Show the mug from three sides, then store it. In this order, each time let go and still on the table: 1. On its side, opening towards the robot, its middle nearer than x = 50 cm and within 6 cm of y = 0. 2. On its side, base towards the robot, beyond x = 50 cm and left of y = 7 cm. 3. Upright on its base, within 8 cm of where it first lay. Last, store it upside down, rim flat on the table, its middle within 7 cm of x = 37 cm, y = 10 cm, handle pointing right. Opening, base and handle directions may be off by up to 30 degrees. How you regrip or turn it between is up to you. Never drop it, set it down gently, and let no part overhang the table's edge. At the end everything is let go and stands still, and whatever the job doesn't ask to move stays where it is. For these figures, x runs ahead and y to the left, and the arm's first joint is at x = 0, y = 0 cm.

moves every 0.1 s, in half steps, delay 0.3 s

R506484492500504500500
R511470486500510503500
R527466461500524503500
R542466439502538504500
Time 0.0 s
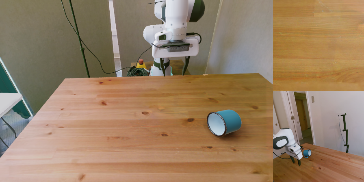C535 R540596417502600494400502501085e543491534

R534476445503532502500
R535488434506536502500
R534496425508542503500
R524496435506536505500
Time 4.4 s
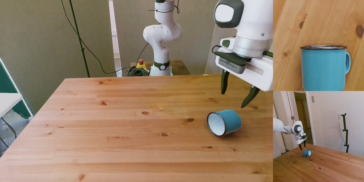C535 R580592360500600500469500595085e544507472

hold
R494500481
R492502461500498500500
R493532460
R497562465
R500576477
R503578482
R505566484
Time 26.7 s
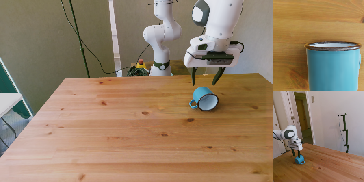C535 R568596397496599512400496499084e544494498

R522510441546496489500
R521506446541496489500
R521498456536496489500
R520490460536498489500
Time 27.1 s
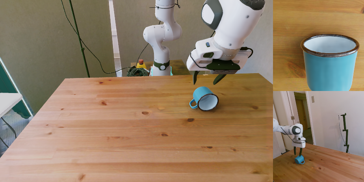C535 R568595393495592538400495499084e545502481

R519488464528498489500
R519490464528498489500
R520494467530498490500
R520494470527498491500
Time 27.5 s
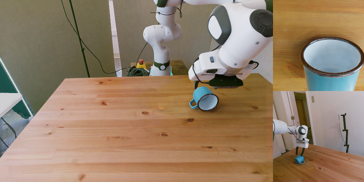C535 R568598390495584554400495499084e546513465

R521496473519498492500
R523496477512496491500
R525490484506496492500
R524484488503496492500
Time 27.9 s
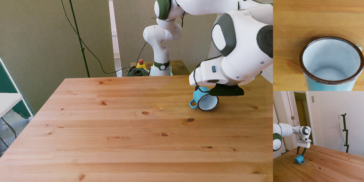C535 R567598387496576564400496499084e547525456

R523480493502496491500
R517482490500496493500
R508486489
R501490488
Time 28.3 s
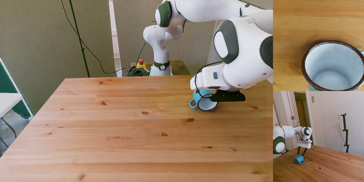C535 R569599386497574568400497499084e548531451

R496494492
R495496496
hold
hold
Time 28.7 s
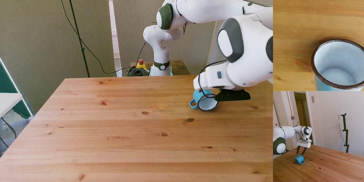C535 R571597385498573568400500497084e549534450

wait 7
R499522512
R497544520
R496556532
R495554539497498500500
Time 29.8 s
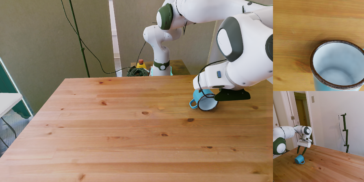C535 R570597385498574568400500497084e549534450

R496542542
R494528541
R493518535
R494512528
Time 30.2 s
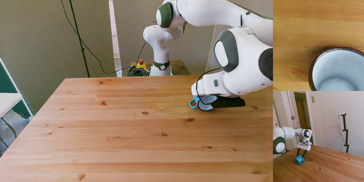C535 R571606388497573569400499497084e549531451

R494508521494500498500
R494508518494500498500
R495510516494500498500
R498510516495500496500
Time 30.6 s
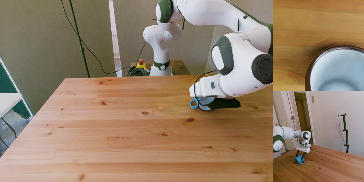C535 R570610392496572569400499496084e548527454

R498512516495500496500
R499508512495500496500
R500504507494500498500
R500498503494500498500
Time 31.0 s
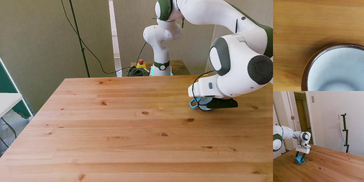C535 R570612395496572569400499496084e548525456

R500496500494500498500
R500496500494500498500
R501496498494500498500
R500496500
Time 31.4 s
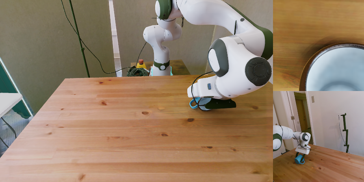C535 R570613396496572569400499496084e548524456

R500496500
hold
hold
hold
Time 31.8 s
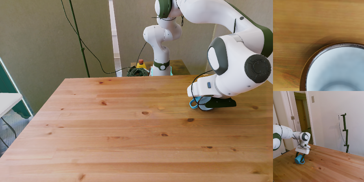C535 R570613396497574568400499496084e547522457

hold
hold
hold
hold
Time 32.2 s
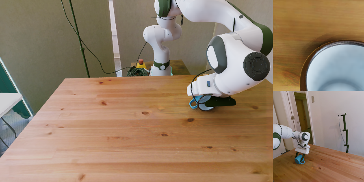C535 R570612396497574567400499496084e547521458

R501502498500500500492
R500502497500500500492
R500502497500500500485
R500502497500500500492
R500502497500500500492
R500486493494496498492
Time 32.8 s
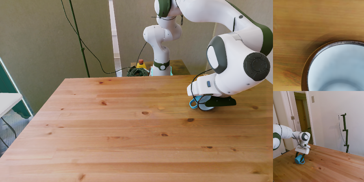C535 R570612396497574567400500496082e547521458

R500470487488490499490
R501462476477480497490
R500454470468472499490
R499454469461466498490
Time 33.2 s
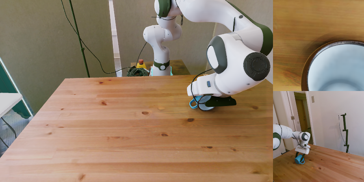C535 R570612395497575567400500496082e547521458

R496458472460462497490
R494468478458460496490
R493476480459460494490
R492482481460460493490
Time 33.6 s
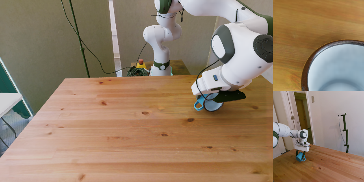C535 R571609389493584554401502484082e547517462

R489484482462462491490
R489486482461462488490
R489486482461462485490
R487488480462462484490
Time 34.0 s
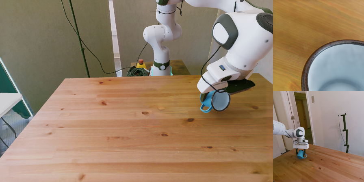C535 R573607382490594533406502465082e547509470

R489488479462462484490
R493490480464462481490
R497490480465462476490
R500492480468462473490
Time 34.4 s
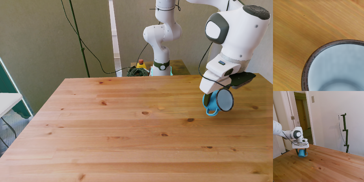C535 R573607376494599513415502448082e545504477

R500492477468464473490
R501492476469464471490
R502492474470464470490
R506494472471462468490
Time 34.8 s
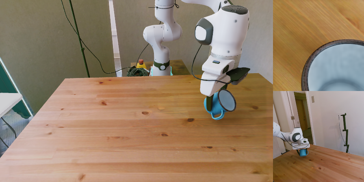C535 R573608371506600495426501433082e543500482

R506494469473462467490
R507496468474464468490
R509500462475464466490
R511506456477464465490
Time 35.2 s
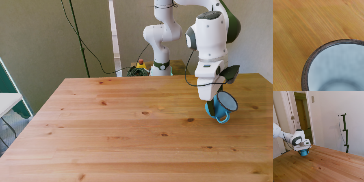C535 R573608366524596484440502420082e541500484

R515510451479462461490
R517514445480462460490
R519514442484462458490
R520506450487472468490
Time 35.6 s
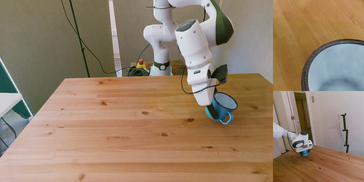C535 R573609363543588480455501411082e537501482

R520508457491480476490
R521506466494486481490
R525504474495488484490
R523502477496490485490
